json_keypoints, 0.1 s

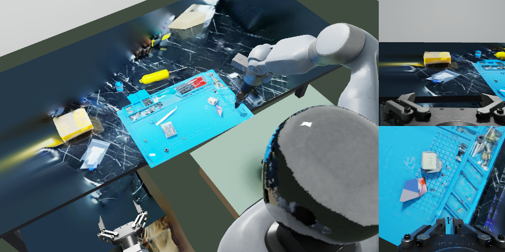R 583 -403 14, 19 8 -98, 37 -93 0, 12. L 418 207 113, 95 -14 -28, -14 -99 2, 103. Camera -57 269 1128, 48 -33 -81, -56 -83 0
{"right": {"points": [560.5, -412.5, 131.2, 577.3, -388.3, 13.8, 589.2, -418.0, 13.7]}, "left": {"points": [303.7, 223.4, 146.7, 409.4, 145.9, 114.7, 426.2, 267.9, 111.8]}}

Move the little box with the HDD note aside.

{"right": {"points": [561.4, -412.0, 144.2, 577.9, -386.9, 26.8, 590.5, -418.4, 26.8]}}
